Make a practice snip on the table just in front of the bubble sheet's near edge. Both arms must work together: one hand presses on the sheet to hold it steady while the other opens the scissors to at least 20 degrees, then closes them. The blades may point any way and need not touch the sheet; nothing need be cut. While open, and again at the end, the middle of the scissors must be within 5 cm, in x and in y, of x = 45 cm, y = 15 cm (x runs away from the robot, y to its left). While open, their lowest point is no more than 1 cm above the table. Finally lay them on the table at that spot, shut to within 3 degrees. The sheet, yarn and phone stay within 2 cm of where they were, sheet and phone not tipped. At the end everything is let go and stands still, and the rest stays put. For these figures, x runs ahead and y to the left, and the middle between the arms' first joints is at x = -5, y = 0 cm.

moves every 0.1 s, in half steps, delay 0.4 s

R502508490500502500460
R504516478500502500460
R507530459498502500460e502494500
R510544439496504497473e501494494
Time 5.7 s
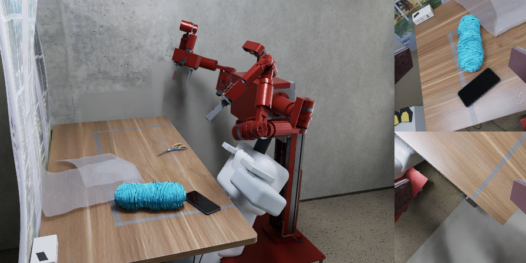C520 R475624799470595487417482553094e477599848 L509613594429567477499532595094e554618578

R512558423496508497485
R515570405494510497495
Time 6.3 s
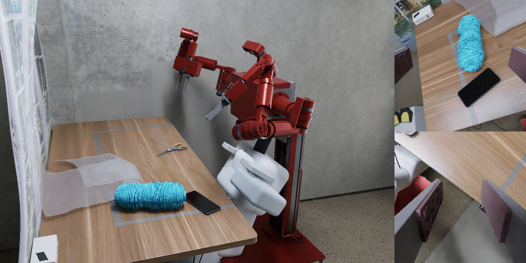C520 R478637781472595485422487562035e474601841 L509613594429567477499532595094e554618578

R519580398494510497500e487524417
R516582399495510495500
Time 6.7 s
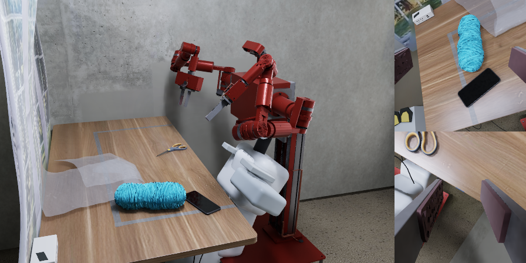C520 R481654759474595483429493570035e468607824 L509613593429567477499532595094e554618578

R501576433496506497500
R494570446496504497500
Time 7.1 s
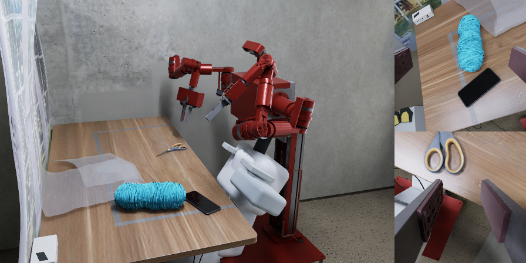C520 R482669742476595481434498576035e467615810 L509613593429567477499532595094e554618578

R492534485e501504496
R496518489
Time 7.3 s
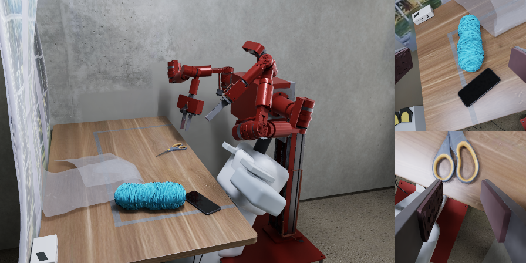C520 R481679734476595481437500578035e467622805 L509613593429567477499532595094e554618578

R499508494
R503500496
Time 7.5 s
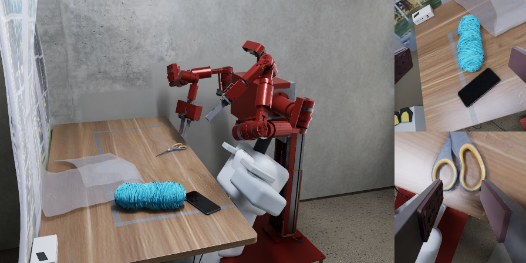C520 R480684733477595480438501578035e467624805 L509613593429567477499532595094e554618578

R503498496
R503500496
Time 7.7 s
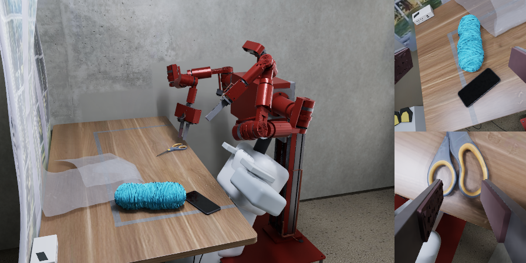C520 R479687731477595480438501578035e467625805 L509613593429567477499532595094e554618578

R505498497
R505498497
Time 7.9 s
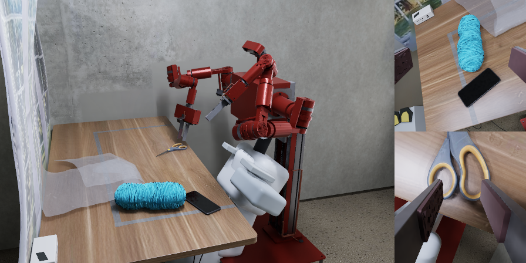C520 R479687731477595480438501578035e467625805 L509613593429567477499532595094e554618578

hold
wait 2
R497506495
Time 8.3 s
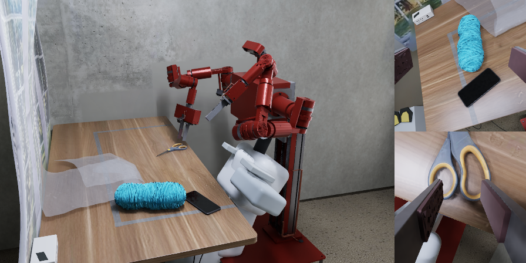C520 R479687731477595480437501578035e467625805 L509613593429567477499532595094e554618578

R495514493
R493524491
R492530489500498500500
R493528491
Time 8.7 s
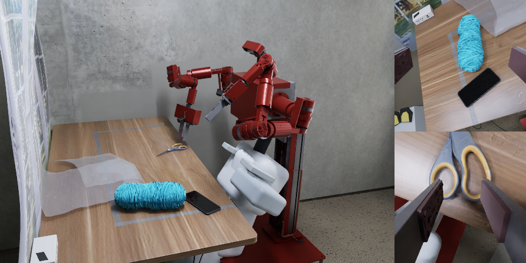C520 R479688731477595480437501578035e467625804 L509613593429567477499532595094e554618578

R497524495
R500518498
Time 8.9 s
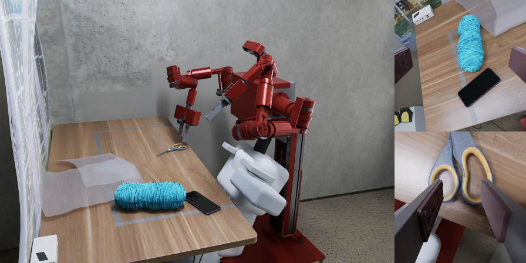C520 R478690730476595480437501578035e467627804 L509613593429567477499532595094e554618578

R502512500
R500508500e500494500
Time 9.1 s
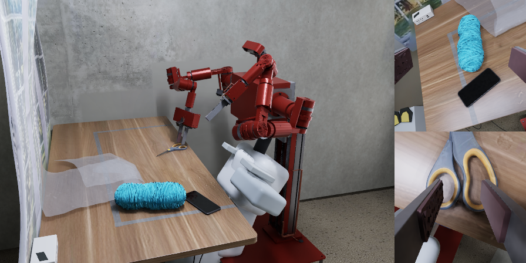C520 R478692729476595480436500577035e467628804 L509613593429567477499532595094e554618578

R500508500e500492500
R500508500
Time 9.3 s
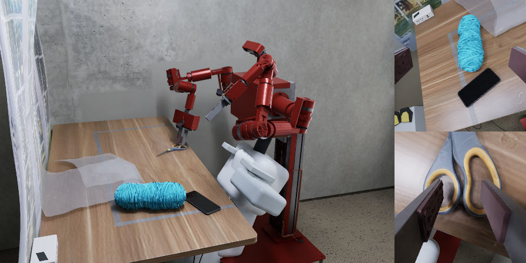C520 R477695728476595480436500577035e467630804 L509613593429567477499532595094e554618578

R500508500
R500504500
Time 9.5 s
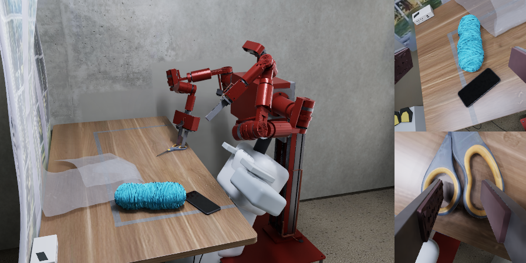C520 R477697729477595480436500577035e467630804 L509613593429567477499532595094e554618578

hold
hold
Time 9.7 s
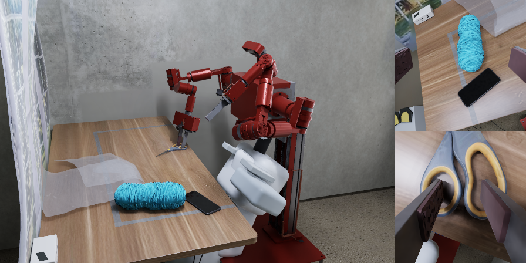C520 R477697728477595480436500577035e467630804 L509613593429567477499532595094e554618578

hold
R500500500500500500465 L491506505500500500460
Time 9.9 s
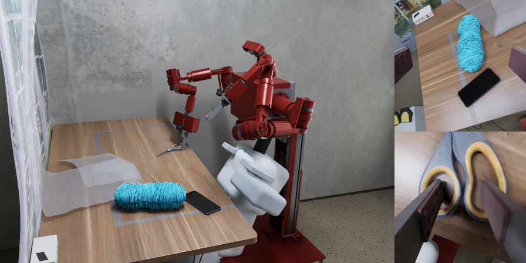C520 R477697728477595480436500577035e467630804 L509613593429567477499532595094e554618578

R500500500500500500465 L483512507502500500460
R500500500500500500481 L465524515504500499460e514512488
R500500500500500500481 L452532521506500499460e512518488
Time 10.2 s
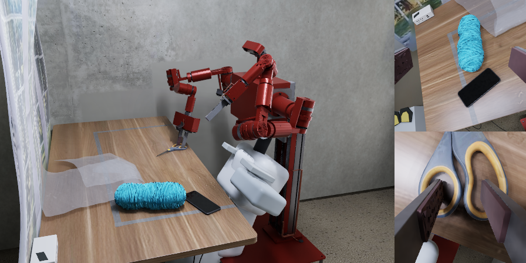C520 R477697728477595480436500577035e467630804 L509613593429567477499532595094e554618578

R500488500500500500481 L435544528506498499460
R500474498 L419554536509498497470
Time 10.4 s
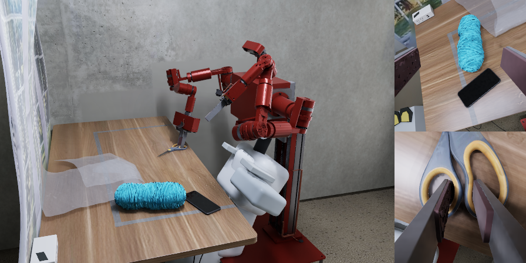C520 R477697728476595480436501577020e467630804 L508614594429567477499531595069e554618577

R501462472500488500490 L413562539511500498486
R499454445500478500490 L410564540511500498500
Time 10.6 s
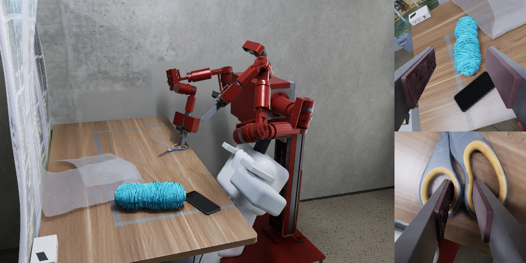C520 R477697728476595480436501577020e467630804 L504616596429567479499530595039e555620577

R499470417500468500490 L408564542509500497500
R502490401500460500490 L410560540508500499500
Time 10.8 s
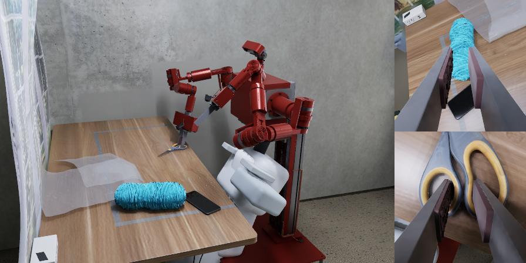C520 R477696729477595480436500577020e467629804 L496621599430568480499527596007e554624578

R503496393500460500490 L408562542510500500500
R503498395500460500490 L410562540511500498500
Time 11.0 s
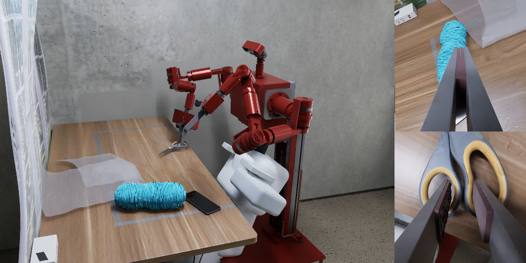C520 R477692725478595479432500573020e467627801 L487628603430569483498523597000e551629581

R503498393498458500490 L410564542511500498500
R503500395500460500490 L408562542510498500500
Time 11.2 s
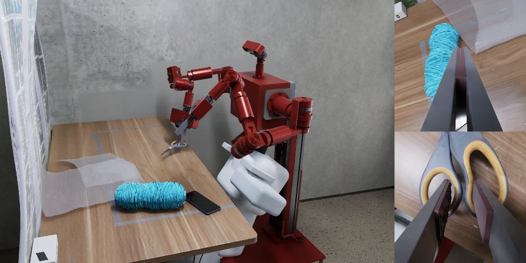C520 R477689712482595476420500559020e469625793 L474636609431571485498519598000e549634585

R504500397500462500490 L408562542509500497500
R502502403500462498490 L410560542509500497500
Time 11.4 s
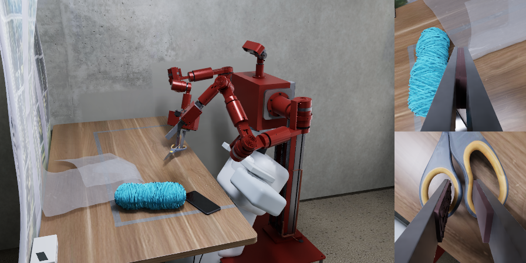C520 R477689701485595473411499546020e471625786 L464642613431572488498515599000e546637589

R503510417500472498490 L410564542510500500500
R507518432500484500490 L412566541510500500500
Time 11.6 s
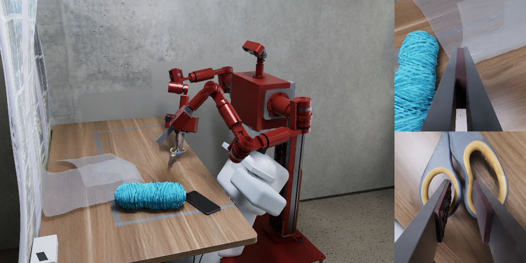C520 R476689690490595471405499532020e475626778 L454649617431572491498511599000e544639593

R504524462500492500490 L422564534509500497500
R504528490 L432560532508500499500
